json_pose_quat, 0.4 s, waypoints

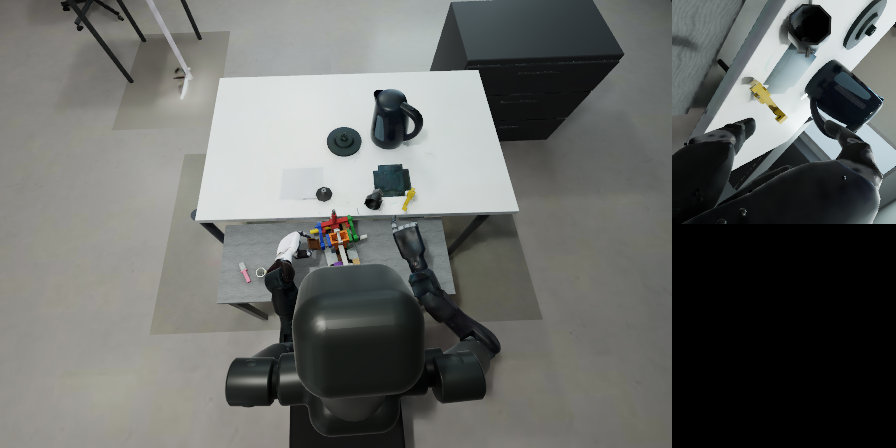R 446 -187 138, 85 -9 -52, 47 58 66, 57, tips -1 91 169, -5 167 181, -10 98 117, -31 99 119, -48 100 120. L 417 124 50, 11 -58 -81, 98 19 1, 38, tips -7 107 159, -6 170 168, 8 110 110, 33 113 109, 41 114 111. Camera 40 24 1092, 40 1 -92, -2 -100 -2
{"right": {"position": [0.446, -0.187, 0.138], "rotation": [0.455, 0.416, 0.764, 0.187], "gripper": 0.057, "thumb": [-0.001, 0.091, 0.169], "index": [-0.005, 0.167, 0.181], "middle": [-0.010, 0.098, 0.117], "ring": [-0.031, 0.099, 0.119], "little": [-0.048, 0.100, 0.120]}, "left": {"position": [0.417, 0.124, 0.050], "rotation": [0.241, 0.607, 0.731, -0.196], "gripper": 0.038, "thumb": [-0.007, 0.107, 0.159], "index": [-0.006, 0.170, 0.168], "middle": [0.008, 0.110, 0.110], "ring": [0.033, 0.113, 0.109], "little": [0.041, 0.114, 0.111]}}

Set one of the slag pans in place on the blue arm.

{"right": {"position": [0.457, -0.205, 0.124], "rotation": [0.427, 0.481, 0.740, 0.197], "gripper": 0.064}, "left": {"position": [0.419, 0.112, 0.043], "rotation": [0.245, 0.592, 0.739, -0.207], "gripper": 0.000}}
